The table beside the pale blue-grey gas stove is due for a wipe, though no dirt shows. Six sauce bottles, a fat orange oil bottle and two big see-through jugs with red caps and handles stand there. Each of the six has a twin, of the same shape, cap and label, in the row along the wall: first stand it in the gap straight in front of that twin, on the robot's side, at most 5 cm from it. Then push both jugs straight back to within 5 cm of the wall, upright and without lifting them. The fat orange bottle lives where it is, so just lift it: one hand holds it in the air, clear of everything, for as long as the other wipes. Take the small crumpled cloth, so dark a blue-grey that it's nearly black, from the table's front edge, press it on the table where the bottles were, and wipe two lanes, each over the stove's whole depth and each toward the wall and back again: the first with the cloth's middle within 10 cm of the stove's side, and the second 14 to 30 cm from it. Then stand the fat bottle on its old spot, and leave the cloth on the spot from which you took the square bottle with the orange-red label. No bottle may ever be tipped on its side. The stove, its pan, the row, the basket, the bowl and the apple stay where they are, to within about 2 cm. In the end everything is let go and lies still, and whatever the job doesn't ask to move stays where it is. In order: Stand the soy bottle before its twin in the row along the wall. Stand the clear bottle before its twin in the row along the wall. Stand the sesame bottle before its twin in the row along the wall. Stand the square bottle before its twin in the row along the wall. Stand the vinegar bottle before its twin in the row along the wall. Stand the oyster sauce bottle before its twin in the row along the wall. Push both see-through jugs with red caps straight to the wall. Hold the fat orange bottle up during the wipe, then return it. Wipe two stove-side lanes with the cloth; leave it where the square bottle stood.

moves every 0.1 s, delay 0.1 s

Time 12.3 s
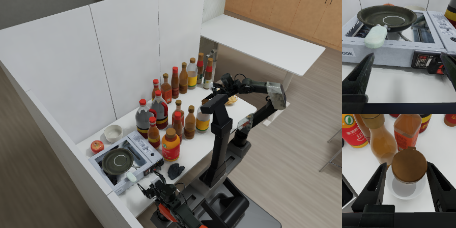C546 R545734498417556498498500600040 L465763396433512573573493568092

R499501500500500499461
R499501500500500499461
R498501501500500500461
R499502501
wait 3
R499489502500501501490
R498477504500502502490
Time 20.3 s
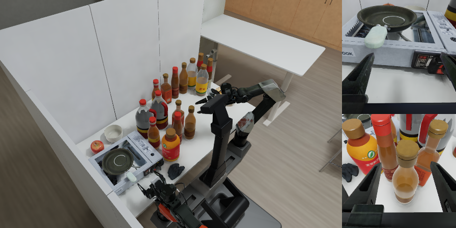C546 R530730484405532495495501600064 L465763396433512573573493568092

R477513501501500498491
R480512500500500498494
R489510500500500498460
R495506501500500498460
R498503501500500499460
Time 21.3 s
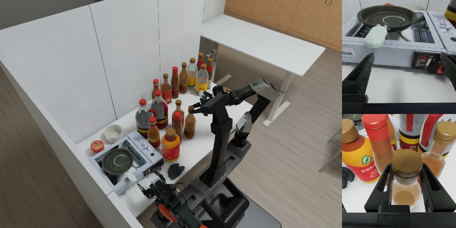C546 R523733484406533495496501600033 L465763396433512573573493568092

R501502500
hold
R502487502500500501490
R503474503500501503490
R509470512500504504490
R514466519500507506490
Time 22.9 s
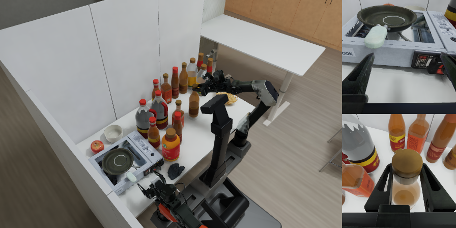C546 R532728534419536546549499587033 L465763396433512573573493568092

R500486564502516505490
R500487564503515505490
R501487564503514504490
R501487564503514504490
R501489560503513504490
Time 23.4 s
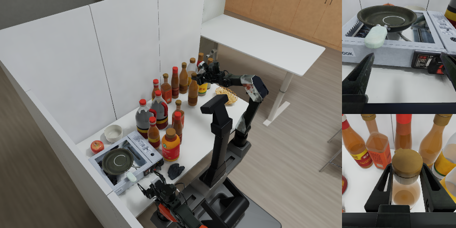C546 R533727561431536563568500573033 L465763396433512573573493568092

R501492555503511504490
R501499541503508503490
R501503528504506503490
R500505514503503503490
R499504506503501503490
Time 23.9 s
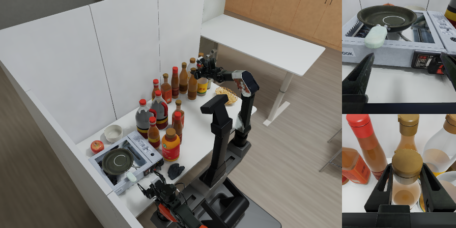C546 R534733577439536571576500565033 L465763396433512573573493568092

R499500502502500503490
R500504501500500501490
R501502501500501500523
R501500500500501501523
R500499500500500501520
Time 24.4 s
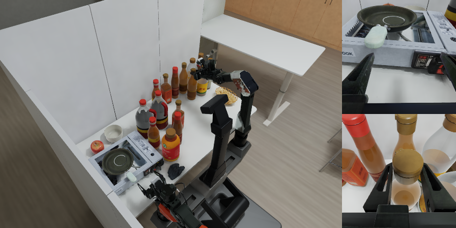C546 R534734578439534572576500565051 L465763396433512573573493568092

hold
R500497500
R500497501
R500497500
R500498500
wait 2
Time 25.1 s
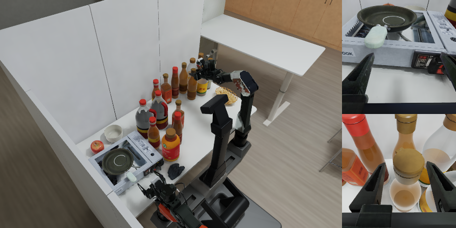C546 R534734578439534572576500565055 L465763396433512573573493568092

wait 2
R506497492
R512493484
R517487467500498500500
R519482453501495501500
R509482439502490502500
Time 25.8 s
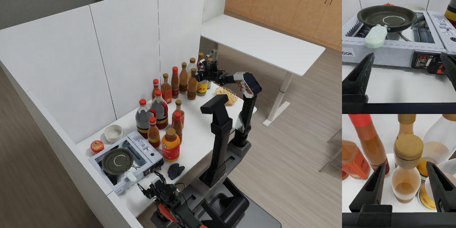C546 R539734569439537570575500566055 L465763396433512573573493568092

R499483431502486502500
R488487426502481502505
R483490426502479502505
R479493426502477502508
R478495425501476501506
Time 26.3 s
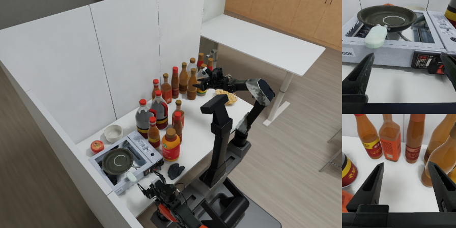C546 R533730538421535551554501584062 L465763396433512573573493568092

R478497426501476501500
R478498426501475501500
R479500430501476500500
R480500434501478500500
R485500450500483500500
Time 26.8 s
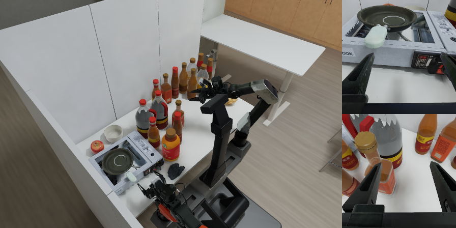C546 R524730506408534520521500598065 L465763396433512573573493568092

R489500463500488500500
R493502480500494500500
R496501490500497500500
R498501497
hold
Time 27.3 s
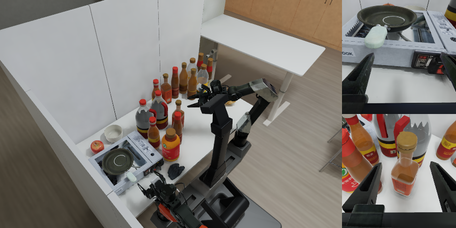C546 R521730497406533510511501599065 L465763396433512573573493568092

hold
hold
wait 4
R493503501
R486505503
R479509504
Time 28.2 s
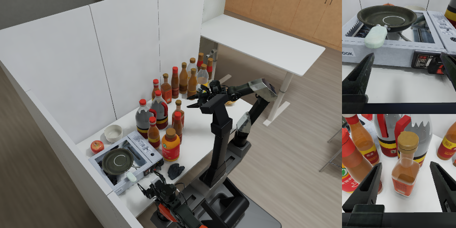C546 R519731497406533510510501599065 L465763396433512573573493568092

R475512505
R474513505500500499496
R475513505
R478512504500500498492
R481511503500499498494
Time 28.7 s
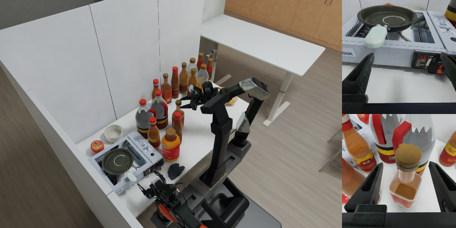C546 R509734499406534510511501599059 L465763396433512573573493568092

R488507502500499499460
R495504502500500500460
R498501502500500500460
R499500501500500500467
R500500501500500500467
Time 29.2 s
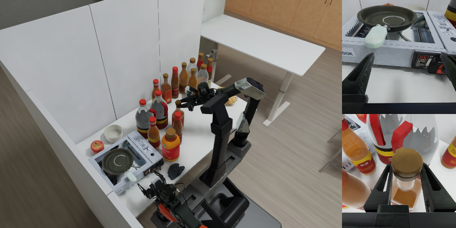C546 R506736499407534509510501599034 L465763396433512573573493568092

R500500501500500500467
hold
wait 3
R500487502501501502490
R499473503501501504490
R499467508501502504490
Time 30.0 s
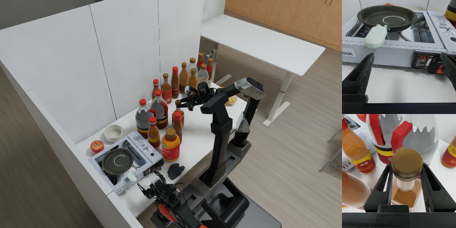C546 R506736499408537509510500599034 L465763396433512573573493568092

R499462514501504506490
R500467526501507507490
R501475536501509507490
R501483547501512505490
R499487553501514505490
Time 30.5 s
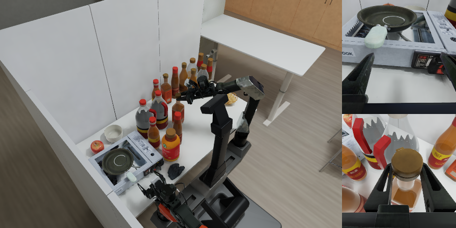C546 R506729512409536520522500598034 L465763396433512573573493568092

R497488556501514505490
R496488556501514505490
R496486556502513505490
R495485555502513505490
R495488547502511504490
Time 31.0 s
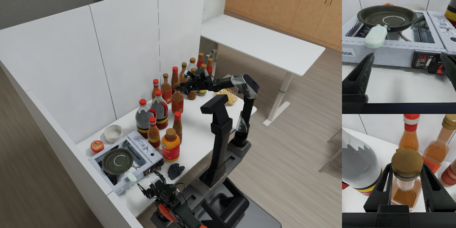C546 R505729537415535539542500591034 L465763396433512573573493568092

R495492538501508504490
R497500524501505503490
R497504515502503504490
R498505506502501504490
R499505502501501503490
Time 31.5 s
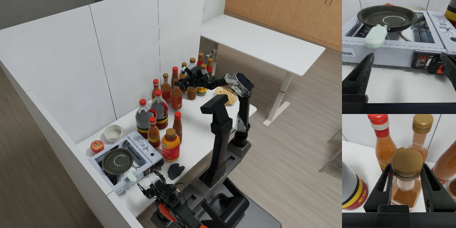C546 R504735548419535546549500587034 L465763396433512573573493568092

R500502500501500502490
R500502499500500501490
R500502499500500500523
R500499499500500500523
R500499499500500501519
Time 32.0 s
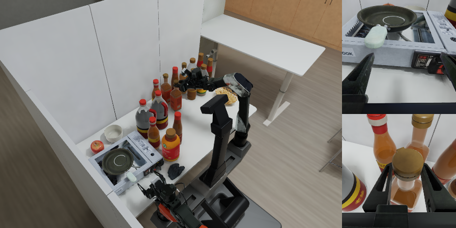C546 R504736548418534546549500587052 L465763396433512573573493568092

hold
hold
hold
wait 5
R509495494
R519492487
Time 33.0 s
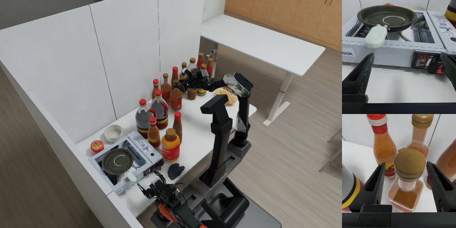C546 R505736548418534546549500587055 L465763396433512573573493568092

R529485471500496500500
R534479457500493501500
R527477440501486502500
R519478428502481503500
R512482421501477503508
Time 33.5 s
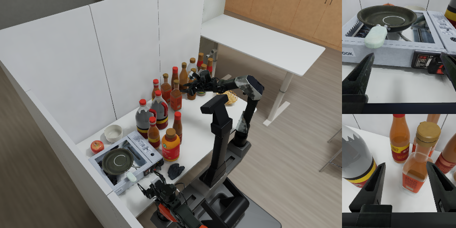C546 R515733528413536534537500593055 L465763396433512573573493568092

R508486418501475502508
R506488418501473502508
R505491417500472502500
R505493421500473502500
R504494424501474501500
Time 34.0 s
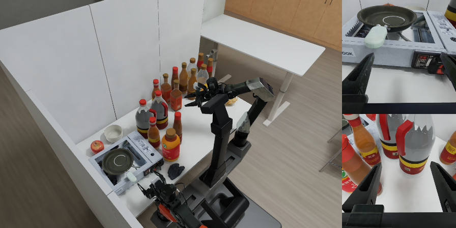C546 R517729488406534492492501600066 L465763396433512573573493568092

R504496441501480500500
R503498456500485500500
R501498477500492500500
R500499490500496500500
R500499497
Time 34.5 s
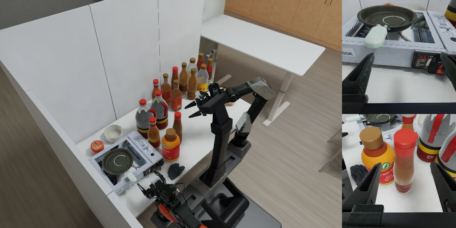C546 R519728474409534477476501597066 L465763396433512573573493568092

hold
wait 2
R489504497
R479508495
R471512493
R468516492
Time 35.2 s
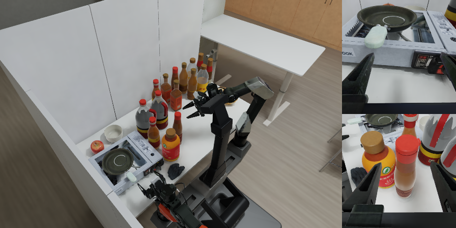C546 R513728472409533476474500597066 L465763396433512573573493568092

R470516493500501498493
R473516494500501498493
R483512496500500498460
R492508498500500499460
R497503500500500499460
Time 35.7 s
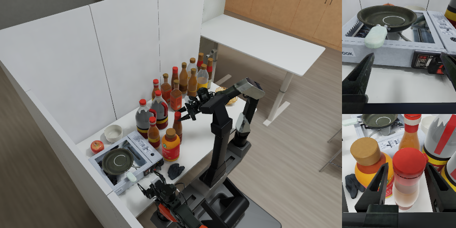C546 R504733470409534476475500597036 L465763396433512573573493568092

R499501500500500500465
R499501500500500500465
R499501500500500500466
hold
hold
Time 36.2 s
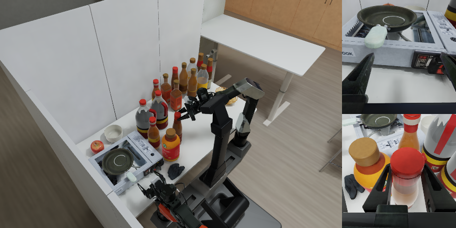C546 R504733470409534476475500597035 L465763396433512573573493568092

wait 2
R500482502500501503490
R500464504499502506490
R504459514499505507490
R507453524499508509490
R512453540499513511490
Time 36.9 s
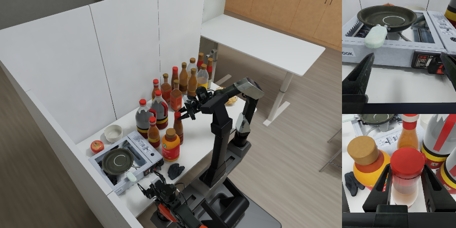C546 R505732473411540480479501598036 L465763396433512573573493568092

R516455551500517513490
R520460558500519513490
R523466559500520511490
R523468559501520511490
R523468559502521511490
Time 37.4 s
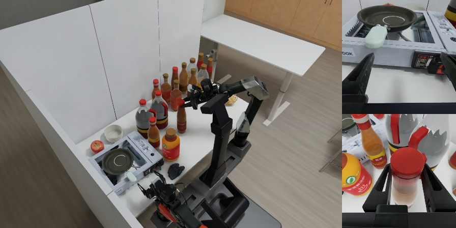C546 R512729497408538506506500600036 L465763396433512573573493568092

R523468560502521511490
R523468559502521511490
R522469559503522510490
R522470559504522510490
R522470559504521509490
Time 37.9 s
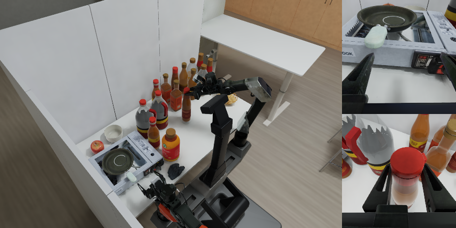C546 R521729524415538536538500592036 L465763396433512573573493568092

R522470559504521509490
R517470559505521509490
R513471558505521509490
R499472555505518508490
R488472552505516508490
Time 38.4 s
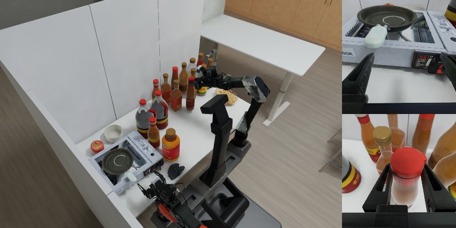C546 R528727549430537561566500575036 L465763396433512573573493568092

R477477545505512508490
R471482540505510507490
R476490529504507506490
R482495520504504506490
R490498510504502505490
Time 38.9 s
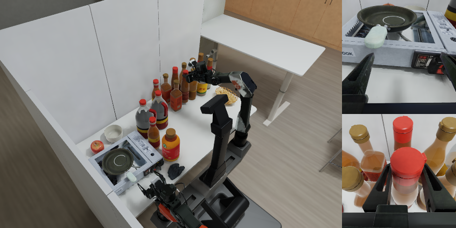C546 R519730565439536571576500565036 L465763396433512573573493568092

R496496505504502505490
R500496502503501504490
R501503499500500500490
R502502499500500500524
R502500499500500500524
